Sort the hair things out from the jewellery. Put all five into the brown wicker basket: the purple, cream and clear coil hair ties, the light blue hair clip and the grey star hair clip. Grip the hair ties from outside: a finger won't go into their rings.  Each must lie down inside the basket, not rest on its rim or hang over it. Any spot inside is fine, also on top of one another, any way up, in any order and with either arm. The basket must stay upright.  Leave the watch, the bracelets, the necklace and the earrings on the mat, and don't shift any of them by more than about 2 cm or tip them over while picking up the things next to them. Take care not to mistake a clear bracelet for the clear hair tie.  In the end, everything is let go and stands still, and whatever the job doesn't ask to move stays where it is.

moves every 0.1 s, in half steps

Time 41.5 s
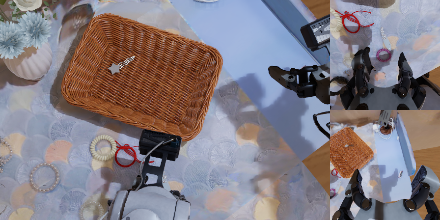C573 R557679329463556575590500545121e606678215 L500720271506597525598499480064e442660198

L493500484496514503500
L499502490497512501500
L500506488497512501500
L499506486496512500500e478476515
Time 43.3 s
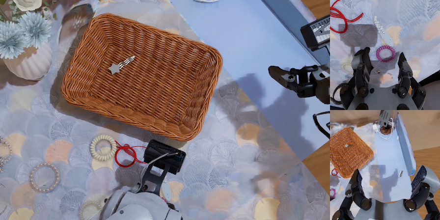C573 R557679329463556575590500545121e606678215 L498729267508598518593499463064e436654202

L504524500
L504514497e498494508
L504506497500500500467e495492509
L498506495497502501467
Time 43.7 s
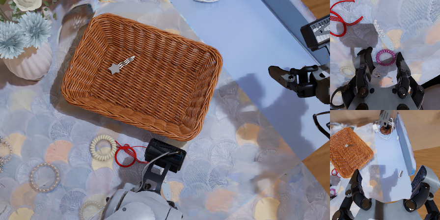C573 R557679329463556575590500545121e606678215 L498730268508598520593500463051e436654203

L501506489498502499478
L501508489498500499485
L501508489497500501485
L501508489497500501485
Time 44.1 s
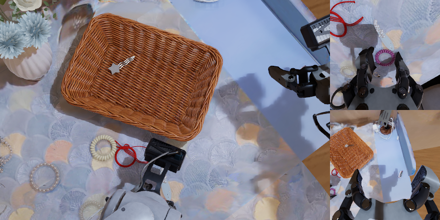C573 R557679329463556575590500545121e606678215 L498730269508598520593499463048e435653203

L501494489
L501480489
L503450495
L502426501
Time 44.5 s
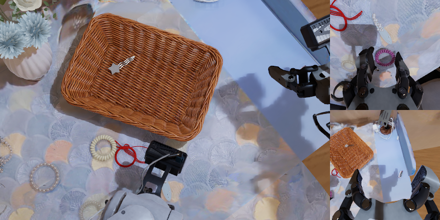C573 R557679329463556575590500545121e606678215 L498724266508598518593499463048e434652203

L503448506
L502482505e491486511
Le495490509
hold
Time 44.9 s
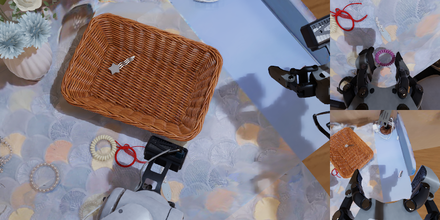C573 R557679329463556575590500545121e606678215 L498720267508598518593499463048e432649205

hold
hold
L500472516
L500446530503500499490
L499444556507500499490
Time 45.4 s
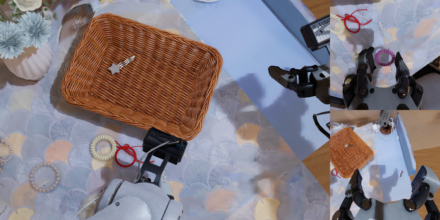C573 R557679329463556575590500545121e606678215 L498714270508598519593500463048e432647208

L500458566506500501490e503468548
L497468567505500503490e505466553
L495478571507500504490
L496488573
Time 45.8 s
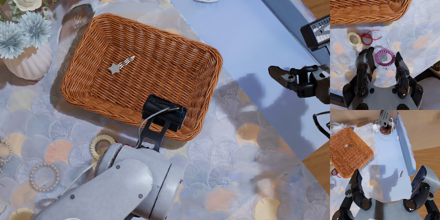C573 R557679329463556575590500545121e606678215 L497709284507597522593502463048e434642217

L498492574504500500490
L498492579506500501490e521478541
L497496576504500500490e524476543
L495498575505500503490
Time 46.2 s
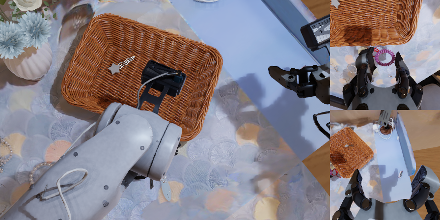C573 R557679329463556575590500545121e606678215 L497708299506596526593504463048e439639225

L496506573
L499510572504500500490
L496510573506498501490
L497522567
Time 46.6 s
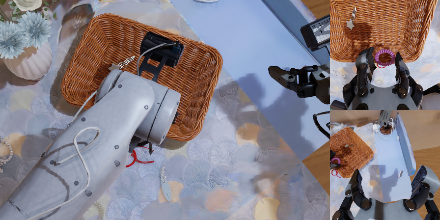C573 R557679329463556575590500545121e606678215 L496710314505596529593506463048e447638231

L498536561504500502490
L497540551504498502490
L498548537504498502490
L498558529504500502490
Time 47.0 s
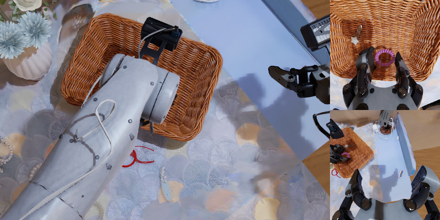C573 R557679329463556575590500545121e606678215 L496718324505594533593508464048e456639235

L499554513
L499544502
L503522499500500500517
L502510496500500500517
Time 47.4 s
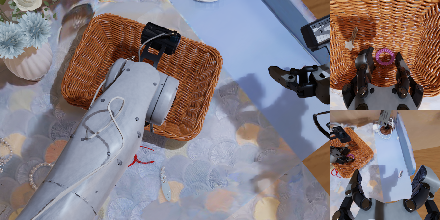C573 R557679329463556575590500545121e606678215 L495725326504594533593508465050e461641236

L501502498500500500513
L501502498
hold
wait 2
L501482494
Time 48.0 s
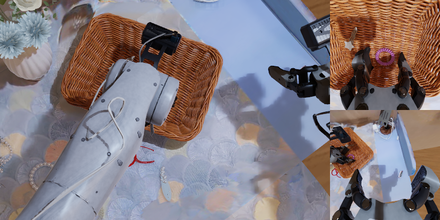C573 R557679329463556575590500545121e606678215 L495725325504594533593508465063e460640236

L500460491
L501424494
L501400498
L503432504
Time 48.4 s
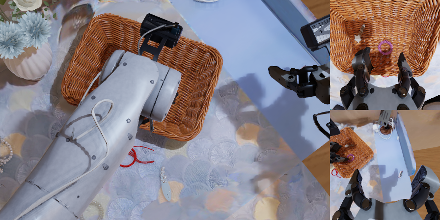C573 R557679329463556575590500545121e606678215 L495711323504594533593508465063e454638235

L500476504
L499500497
hold
hold
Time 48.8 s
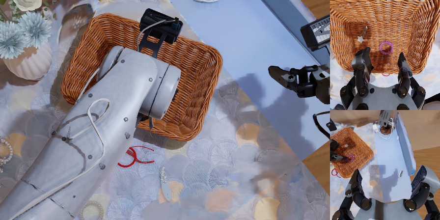C573 R557679329463556575590500545121e606678215 L495709324504594533593508464063e452637235

hold
hold
L505496471498492499483
L509492443496482498483
L514492430495480497489
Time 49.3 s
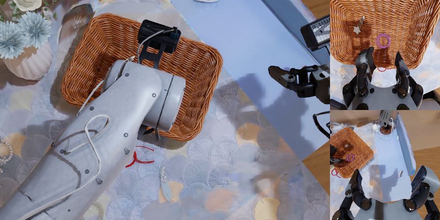C573 R557679329463556575590500545121e606678215 L496709316502595531596507473048e449638232

L514494430496480495500
L513494436496482495500
L513496434495482497500
L514496433495480497500
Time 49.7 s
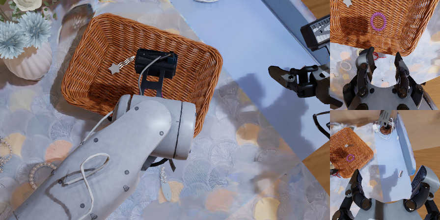C573 R557679329463556575590500545121e606678215 L498707302500596528599504489047e444641227

L513500432496482495500
L510512432496482498500
L510524432495480497500
L514526433495482497500
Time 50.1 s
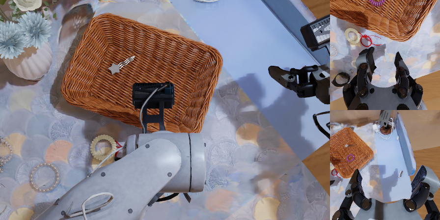C573 R557679329463556575590500545121e606678215 L501710289498597525600501505047e442645222

L510530444495482497500
L508530456496486498500
L510528465496488495500
L512522470496490495500
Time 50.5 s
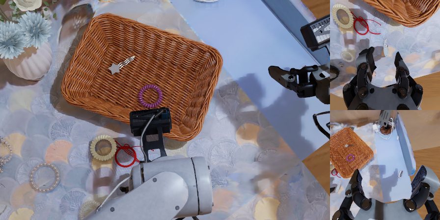C573 R557679329463556575590500545121e606678215 L501716280496598522599501514047e445654213

L507512483499492497500
L509512489499494497500
L504512493499494497500
L504514493
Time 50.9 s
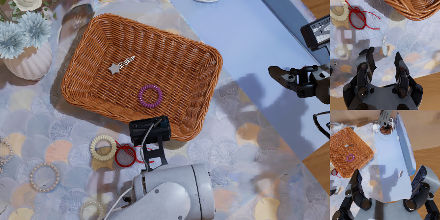C573 R557679329463556575590500545121e606678215 L502718278497598521598499518047e447658209

L500512496500494500500
L502510496
L503512495498494499500
L500512496
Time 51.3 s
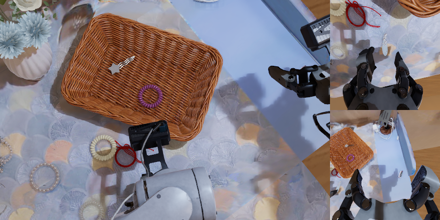C573 R557679329463556575590500545121e606678215 L502721276496598520598499521047e449661207

L501506498
hold
hold
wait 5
L500520504
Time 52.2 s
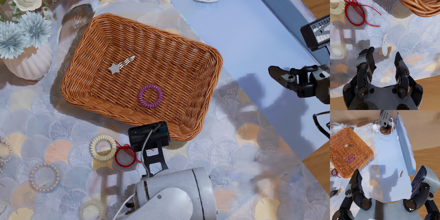C573 R557679329463556575590500545121e606678215 L502722276496598520598499522047e450662206

L501540507
L501544503
L500536500
L500522500
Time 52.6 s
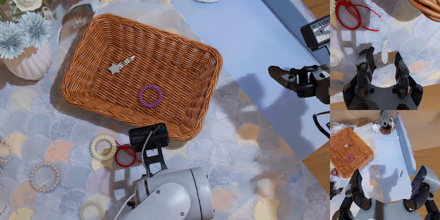C573 R557679329463556575590500545121e606678215 L502729277496598520597500522047e454664204

L503512499e517512486
L502504501501500498460e513510489
L502502496499498497460
L502502496498500499467
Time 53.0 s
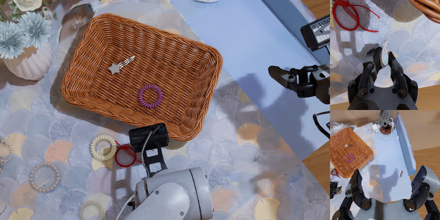C573 R557679329463556575590500545121e606678215 L503730278497598521597499523015e455665203

L499502497497502501486
L499502497497502501486
L499502497500500500486
L501488498
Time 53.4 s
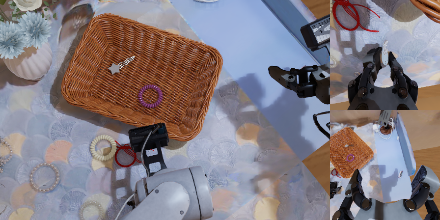C573 R557679329463556575590500545121e606678215 L502730277497598519597499523014e455665203

L501474498
L499448502
L498428504
L499450506
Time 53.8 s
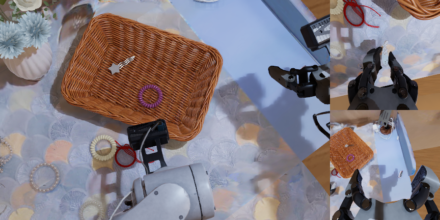C573 R557679329463556575590500545121e606678215 L503720277498598520597497523014e451662206

L497482505
L499498497
hold
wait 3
L500476521500506500490
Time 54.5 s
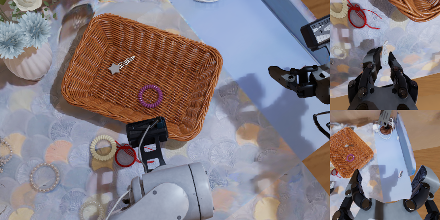C573 R557679329463556575590500545121e606678215 L503719278498598520598497521014e449660208

L500452541502512501490
L494448565504514502490
L494462568504514502490
L500468571503512499490
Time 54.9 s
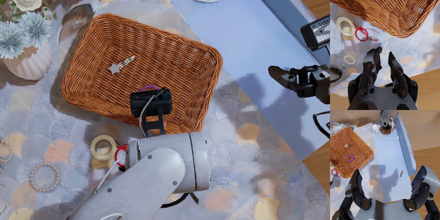C573 R557679329463556575590500545121e606678215 L502710289500598521599498511014e448653218

L501478548503508499490
L499488552503508499490e505476532
L502498563501512498490e514472540
L496498578504512502490
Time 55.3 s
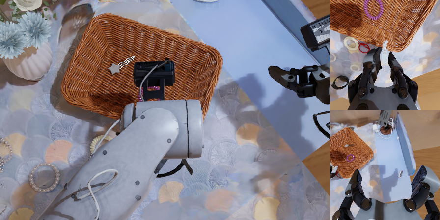C573 R557679329463556575590500545121e606678215 L502708300502598522600497503014e451649225

L499500547502508501490
L500512546501508498490
L502526558503512499490e528480532
L500532566502510501490e537476536
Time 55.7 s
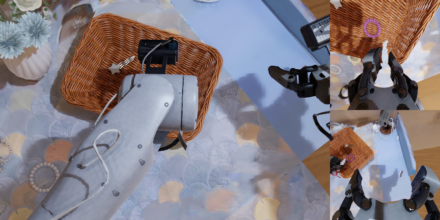C573 R557679329463556575590500545121e606678215 L503712311505597523600496495014e456646230

L497518539501506503490
L500530530500506500490
L502548538501512498490
L501536523500506500490
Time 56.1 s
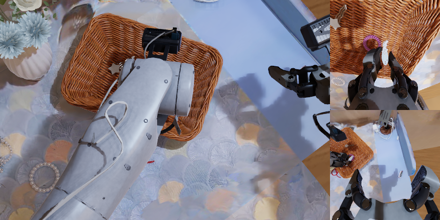C573 R557679329463556575590500545121e606678215 L502719319506597523599497489014e463644234

L499524511
L501526510500504500490
L502520505500502500514
L502506501500500500513
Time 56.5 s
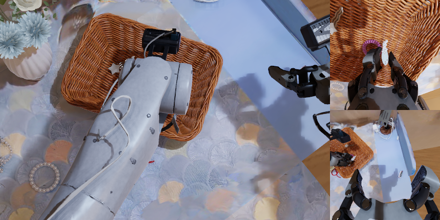C573 R557679329463556575590500545121e606678215 L502723320506597523599497488020e466644235

L503500499500500500511
hold
hold
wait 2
L502480496
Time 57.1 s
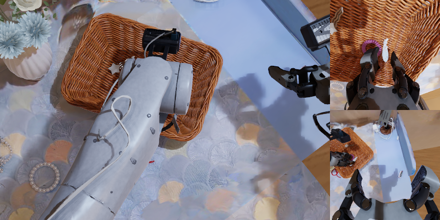C573 R557679329463556575590500545121e606678215 L503722320506597523599497488026e465644235

L501458494
L497426496
L496404498
L498434504
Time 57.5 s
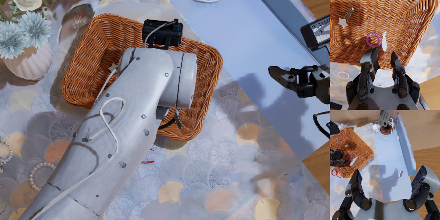C573 R557679329463556575590500545121e606678215 L503709318505597523599497488026e460642235

L499476506
hold
hold
hold
L475500486501514498534
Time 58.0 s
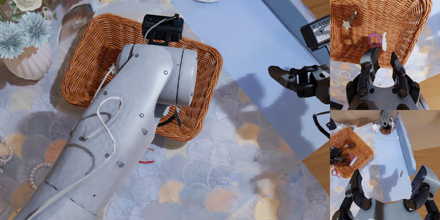C573 R557679329463556575590500545121e606678215 L503707319506597523599497487026e459641235

L455500470504528497534
L441504463506532497522
L443502462506534497505
L443502462504532497500
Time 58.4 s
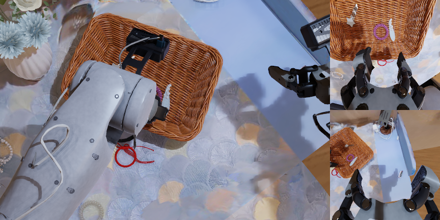C573 R557679329463556575590500545121e606678215 L492707311514596524592496461059e444642226

L442502464505532496500e434484459
L442508464506534497500e437482456
L439512462504534500500
L445520463505532498500
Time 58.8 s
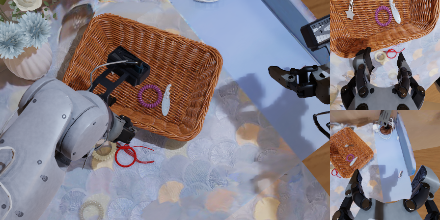C573 R557679329463556575590500545121e606678215 L480709303523595523579496439059e433639218

L450528466505532498500
L468522475501518498500
L476522482501514498500
L479526484503520499500
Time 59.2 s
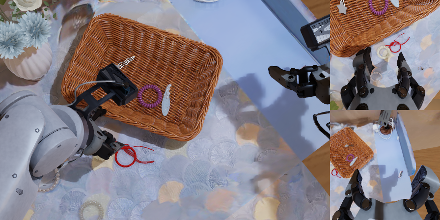C573 R557679329463556575590500545121e606678215 L474713299528594522568497427059e428638213

L473532483502518501500
L480524487501514498500
L485522490500510500500
L489520494502508501500
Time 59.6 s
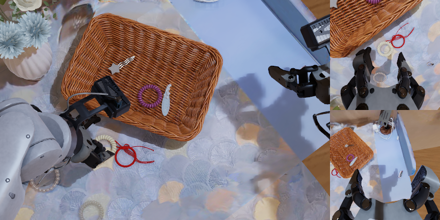C573 R557679329463556575590500545121e606678215 L471717297530593520560498420059e427638211

L494518494500508500500
L495516493500508500500
L496514495501508498500
L497514496501508498500
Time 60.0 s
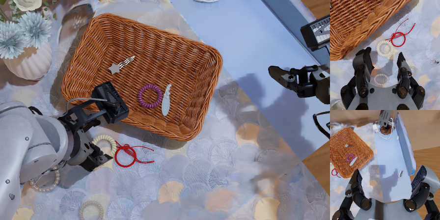C573 R557679329463556575590500545121e606678215 L470720296532593519556498417059e427639211

L496516495500506500500
L500510496
L501504498
L501502498
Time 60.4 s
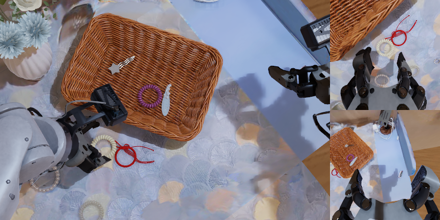C573 R557679329463556575590500545121e606678215 L469721296532593518554498416060e428639212

hold
L504522500
L506542501
L510546499
L509538500
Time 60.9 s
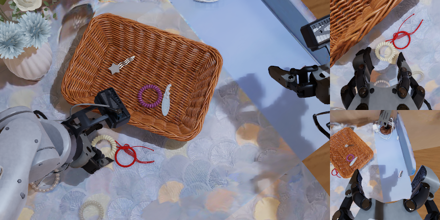C573 R557679329463556575590500545121e606678215 L470728296532593519554498416060e430641213

L506524501
L504516497
L502506496500500500473
L500506496499500502473
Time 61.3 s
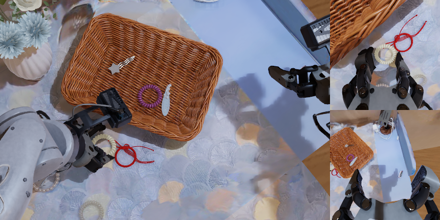C573 R557679329463556575590500545121e606678215 L471730297532593519554498416048e431642214

L501506494499502502483
L501506494500502500488
L501506494500502500488
L501506494497500501488
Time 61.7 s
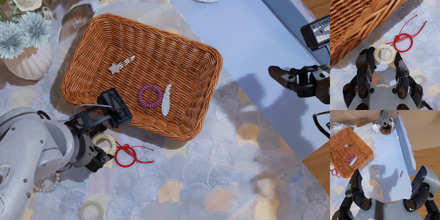C573 R557679329463556575590500545121e606678215 L471730297532593519554499416046e431642213

L499492493
L501478494
L500450500
L500426504
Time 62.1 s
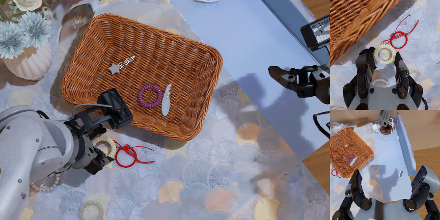C573 R557679329463556575590500545121e606678215 L471724295532593517554497416046e429641213

L498446508
L499480506
hold
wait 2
L506474510503488499490
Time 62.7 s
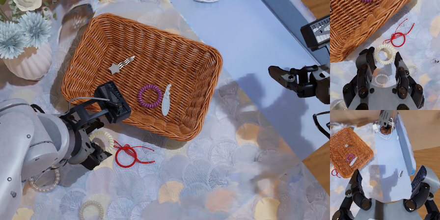C573 R557679329463556575590500545121e606678215 L471719296532593518554498416046e428639212

L512448523505476498490
L525444541507474495490
L530454553507472495490
L527470542505480498490
